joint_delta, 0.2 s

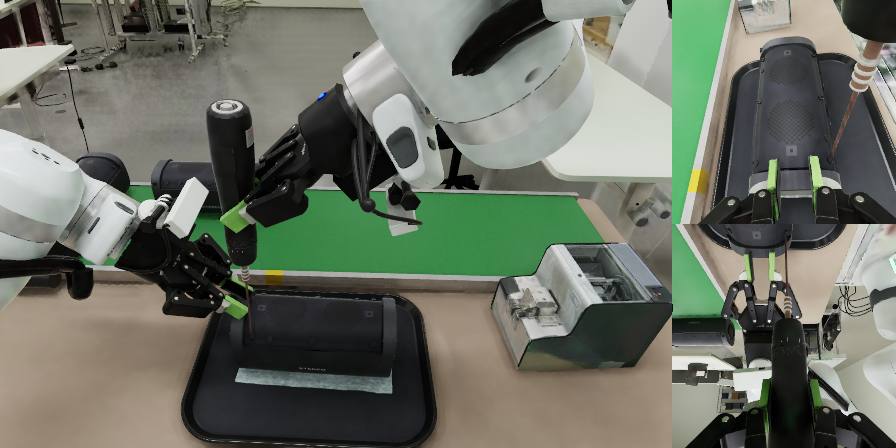R joints 5 -22 39 -129 71 132 97, 326 96 303, 0 77 -64, -100 0 0, 37. L joints -19 -17 2 -151 -70 127 128, 367 125 115, -6 -77 -63, -100 7 0, 30. Camera -51 -4 576, 79 -1 -62, 0 -100 1

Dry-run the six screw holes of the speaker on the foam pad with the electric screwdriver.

R498493494509486489514463 L500509499500500505506501
